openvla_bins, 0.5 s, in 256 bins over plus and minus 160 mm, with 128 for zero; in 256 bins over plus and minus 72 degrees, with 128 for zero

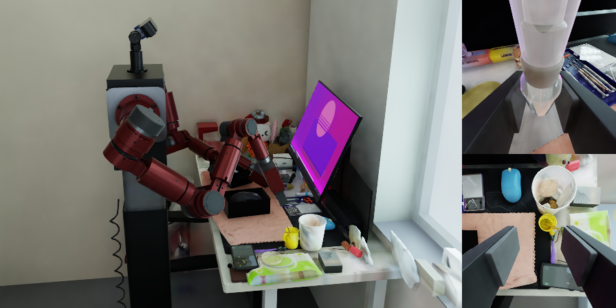R 168 147 1660, 40 84 37, 15 34 -93, 45. L 221 131 2089, 87 50 -1, -21 34 -92, 27. Camera 882, 0 -94 -34

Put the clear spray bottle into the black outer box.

128 128 128 128 128 128 145 121 103 124 131 128 133 45
